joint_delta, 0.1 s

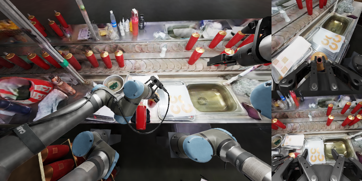R joints -74 -54 -110 -79 84 14, 368 -370 429, 49 0 -87, 0 -100 0, 87. L joints -121 -79 -133 -28 78 16, 305 -102 202, 31 -45 -84, -79 -62 4, 23. Camera 48 2 766, 45 4 -89, 4 -100 -3

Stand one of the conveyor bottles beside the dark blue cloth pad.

R500500500500500500501 L498501501501502499531
